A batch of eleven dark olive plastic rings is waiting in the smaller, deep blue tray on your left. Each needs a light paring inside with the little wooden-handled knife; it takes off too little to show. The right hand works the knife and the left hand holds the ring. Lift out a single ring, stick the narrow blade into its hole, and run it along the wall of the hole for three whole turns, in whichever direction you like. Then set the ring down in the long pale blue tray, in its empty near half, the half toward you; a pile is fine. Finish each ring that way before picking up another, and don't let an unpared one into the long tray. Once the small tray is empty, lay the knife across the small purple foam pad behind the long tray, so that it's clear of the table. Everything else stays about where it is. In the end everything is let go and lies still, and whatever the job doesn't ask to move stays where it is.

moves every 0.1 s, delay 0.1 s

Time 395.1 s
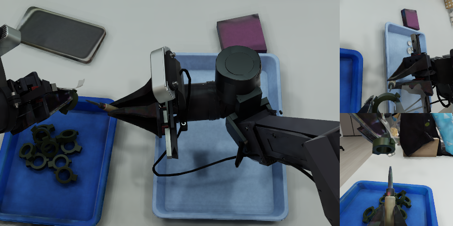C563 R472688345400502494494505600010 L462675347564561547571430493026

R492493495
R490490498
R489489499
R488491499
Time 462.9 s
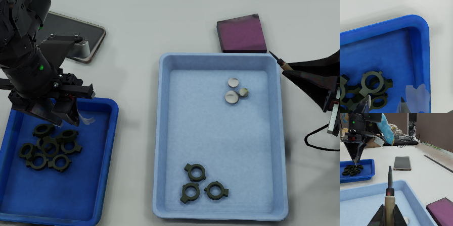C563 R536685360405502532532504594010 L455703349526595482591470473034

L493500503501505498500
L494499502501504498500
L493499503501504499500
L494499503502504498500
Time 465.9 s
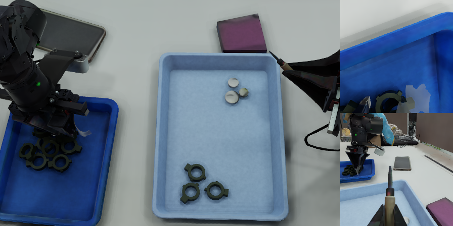C563 R536685360405502532532504594010 L453714349527595483589468466034

hold
L500499501500499500466
L500499500500499500466
L500499500500500500475
L500499500500500500475
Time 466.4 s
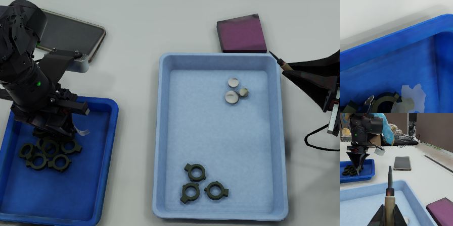C563 R536685360405502532532504594010 L453714349527595483589468467026

L500499500500500500475
L499487501501499499490
L497476502
R487501497500498500491 L499470501505496494490
R474503494500495500491 L502472498508493489490
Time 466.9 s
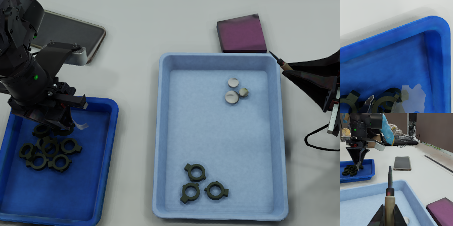C563 R535685360405502532532504595010 L453708350529595485589468467026

R464503492500494500491 L503478500508492487490
R464504493500494499491 L505482503509492488490
R466505494500495499491 L506485501508493489490
R466505494500494499491 L507483501508494490490
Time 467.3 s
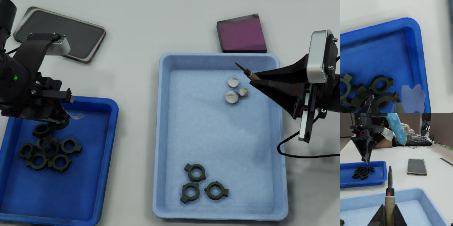C563 R522686356403503523523505597010 L454699349542591499587460472026

R464504494501494499491 L507483501508494489490
R465506494500494499491 L507484501507494489490
R465507494500494499491 L507484501507493489490
R465507495500495499491 L507483501508493490490
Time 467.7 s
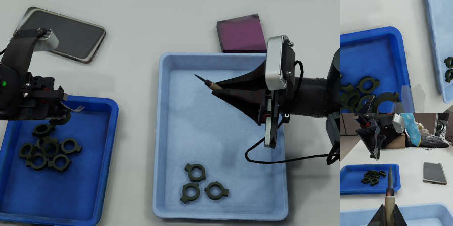C563 R508687353401504514514504599010 L456693348552585511584452475026

R464507494500495500491 L508482501508494490490
R464506494499494500491 L508482501509494489490
R464506494500494499491 L508483500508494489490
R465505494500494499491 L508483501508494489490
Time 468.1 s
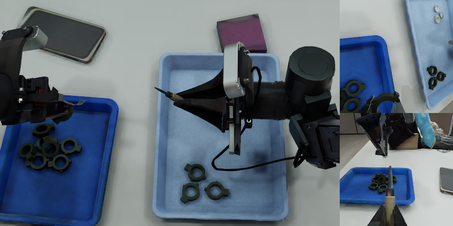C563 R494688349400504505505504600010 L458686347559577524580445477026

R465506494499494499491 L508483501508494490490
R469506495499495499491 L507484501508494490490
R474505496500496499491 L506486502507495491490
R479504497500497499491 L506488502506497493490
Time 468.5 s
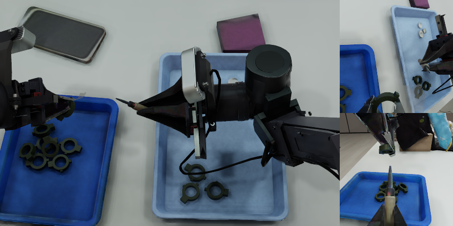C563 R481689346400505496497504600010 L460680346565567536576439478026

R486504499 L505492502504498495490
R489501500 L504493502504498496490
R491499501500499500491 L503494501503498496490
R491498501 L503494501503499496490
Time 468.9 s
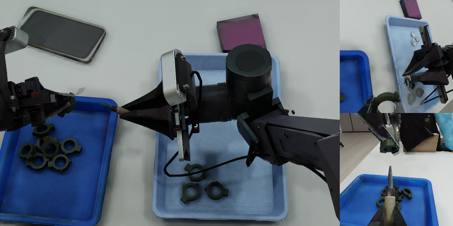C563 R476689345400505494494504600010 L461678346566562542574436479026

R492499500 L503494502503500497490
R493500500 L503495502503500497490
R493500500 L503496501503499497490
R492499500 L504496501503499497490
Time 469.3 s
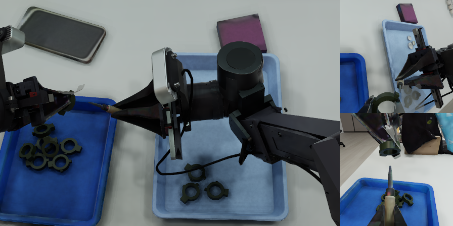C563 R473687344400505493493504600010 L461676346567560544572434479026

R494499501 L503496502503500497490
R497500501 L502497502
R499501502 L502498502
R499502502 L502498502
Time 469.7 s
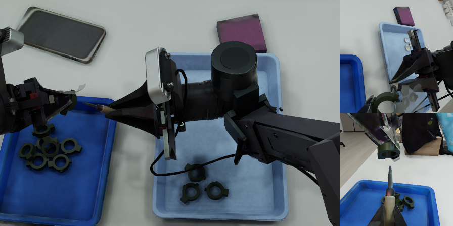C563 R471687344400505493493504600010 L462675346568557546571433478026

R499501502 L501499502
R500502501 L501499502
R500502501
hold
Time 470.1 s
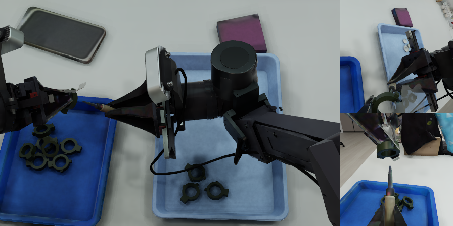C563 R471687344400505493493504600010 L462674346569556546571433477026

hold
hold
hold
hold
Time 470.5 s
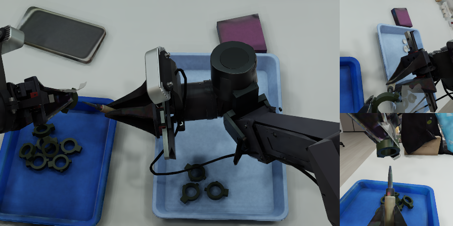C563 R471687344400505493493504600010 L462675347569556546570433477026

hold
R497497498
R494495497
R490491497
R489487497
R489488498
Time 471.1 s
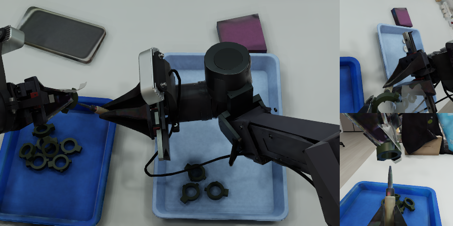C563 R469686344400506493493505600010 L462675347569556546570433477026

R489489498
R491495499
R492500499
R497500496
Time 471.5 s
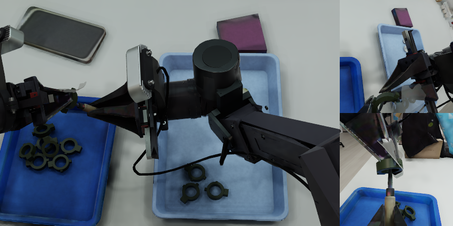C563 R465684343400506493493504600010 L462675347569556546571433477026

R500500492
R503498491
R505494491 L501497500
R507491494 L500498501
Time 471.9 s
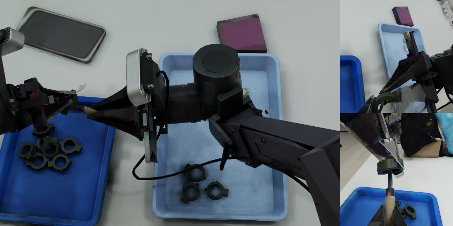C563 R465685342400506495495505600010 L462675346569557546570433477026

R507489497 L500498501
R507489501
R506490503
R503492506
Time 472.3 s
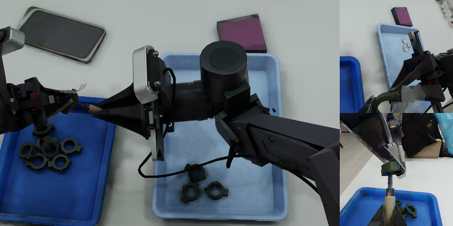C563 R468683343400506495495505600010 L462675346569556546570433477026

R500493507
R497497506
R495501506 L499503499
R494503505 L499503499
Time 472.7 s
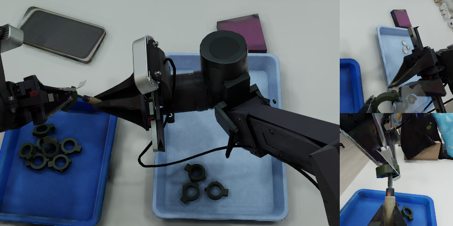C563 R467681345400506493493505600010 L462674347569556547570433476026

R493505503 L500502499
R493506500 L501501498
R493507497 L501501498
R495505495 L502500499
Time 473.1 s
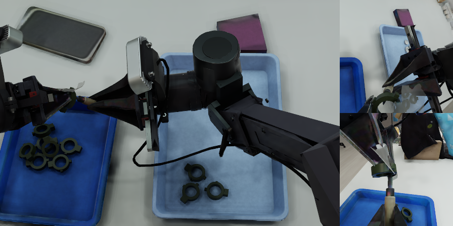C563 R465683345400505492493504600010 L461675347568557547571433478026

R496505492 L502499499
R500503492
R501500490 L501498501
R504496490 L501496502
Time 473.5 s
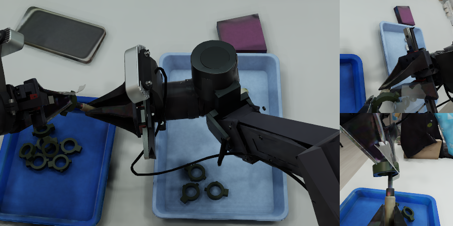C563 R465685344400505494494504600010 L462676346568557545571433479026

R505494490 L500497502
R506492494 L500498502
R507490496 L498499502
R507490501 L498501501
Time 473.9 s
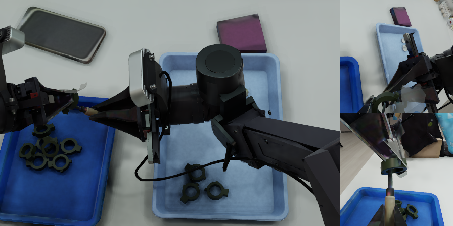C563 R466684342400506495495505600010 L462674346570555546570432476026

R506490504 L498502501
R503492506 L498502501
R500493506
R497498506
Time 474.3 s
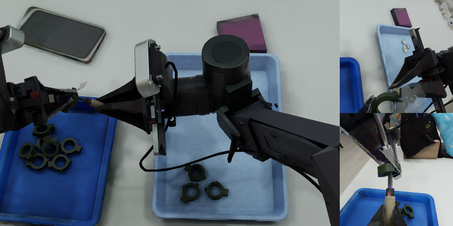C563 R468681344400506494495505600010 L462674347569556546570433476026

R495501507 L500502499
R494503505 L500502498
R493505502 L500502498
R493506499 L501501498
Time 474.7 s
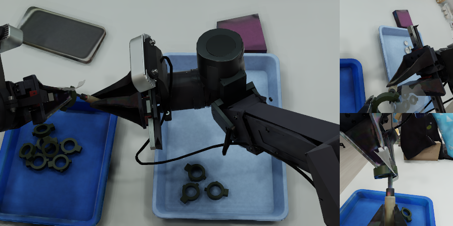C563 R466682346400505492493504600010 L461675347568556547571433477026

R493506497 L502500498
R495504495 L502499499
R497505493
R500503491
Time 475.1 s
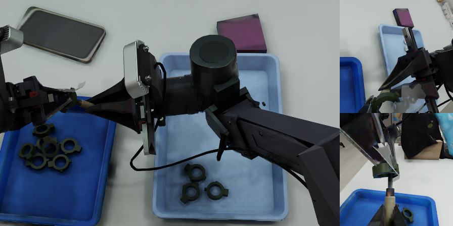C563 R464684344400505493493504600010 L462675347568557546571433478026

R502501490 L501498501
R504497490 L501497502
R505494491 L500497502
R506491494 L499498502
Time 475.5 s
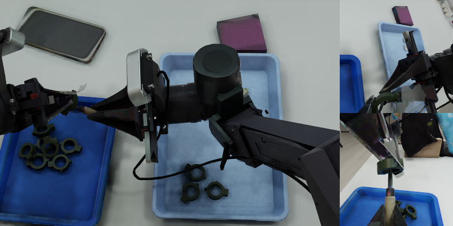C563 R465685342400506495495505600010 L462675346569556545570432477026

R507490496 L498499502
R507490501
R506490504
R502492506
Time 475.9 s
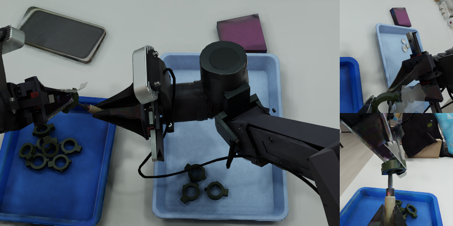C563 R468683343400506495495505600010 L462674347569556546570432476026

R500493506
R497498506
R496501507 L499503499
R495503505 L500502499
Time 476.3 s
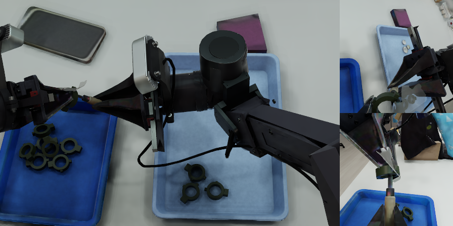C563 R467681345400506493493505600010 L462674347569556547570433476026

R493505503 L501502498
R493507500 L501501498
R493507498 L502500498
R495504495 L502499499
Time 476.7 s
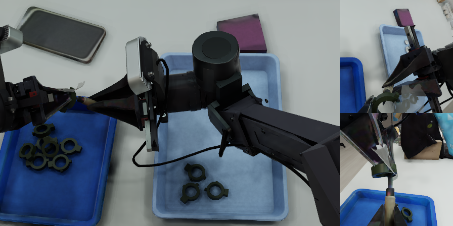C563 R465683345400505492493504600010 L461675347568557547571433478026

R496504492 L502499499
R500502491
R502500490 L502498501
R504497490 L501497502
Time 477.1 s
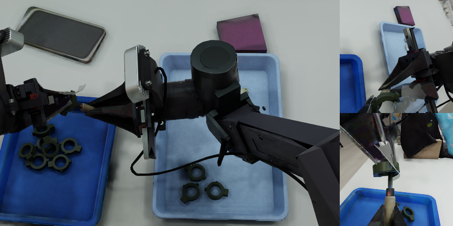C563 R465685344400506494495504600010 L462676346568557546571433478026

R505494491 L500497502
R506491494 L499498502
R507490496 L498500502
R507490501 L498501501
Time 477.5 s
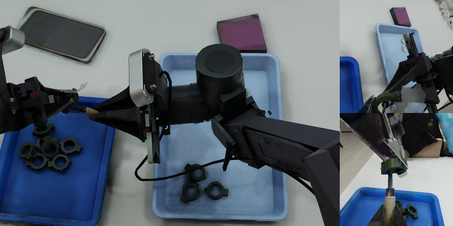C563 R466684342400506495495505600010 L462674346570555546570432476026

R506491504 L498502500
R503492505 L498502500
R500493505
R499496503
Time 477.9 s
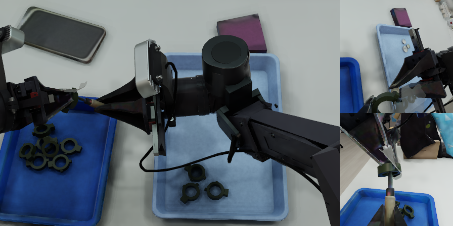C563 R468681344400506494495505600010 L462674347569556546570433476026

R500497502 L500502499
R501498501 L500502499
R501498501
R501497501
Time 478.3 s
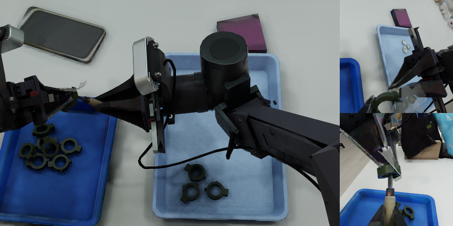C563 R468681344400506493493505600010 L462674347569556546570433476026

R501497501
R500498500
R500498500
R500498500
R500498500
R500498500
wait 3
R497503498
R494508496
R501513498
R509518499
R523519502498501499491 L501498501
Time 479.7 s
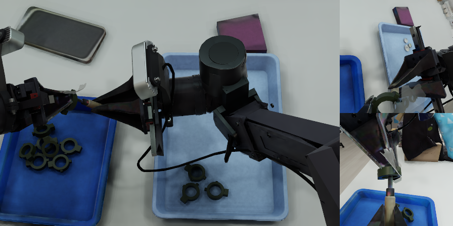C563 R467682344400504493493502600010 L462675346568557546571433478026

R533519505497503499491 L501497502
R524513503497502499491 L501498502
R524505502498503499491 L510501499501501503490
R528501501498504499491 L518505497502503506490
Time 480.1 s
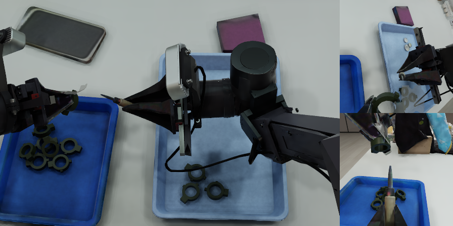C563 R478687347400505498498503600010 L462675346568557546571433478026

R535501505498505500491 L521507495502503507490
R536502507499506500491 L525510495502503509490
R533502505498505500491 L530512494503504511490
R532501503498505500491 L533513494503504511490
